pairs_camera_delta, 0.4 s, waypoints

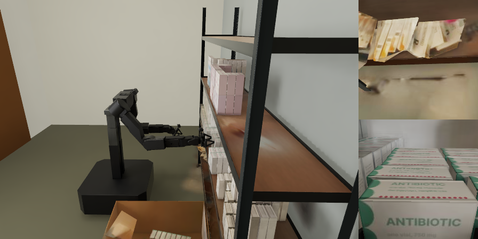R 252 158 1811, 100 -2 4, 4 34 -94, 82. L 22 173 2420, 83 48 27, 2 47 -88, 99. Base. Camera 854, 0 -94 -34

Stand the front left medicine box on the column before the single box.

R: position x=+0 y=+0 z=+0 grip=-14 | base forward=+0 left=+0 turn_left=+0.0
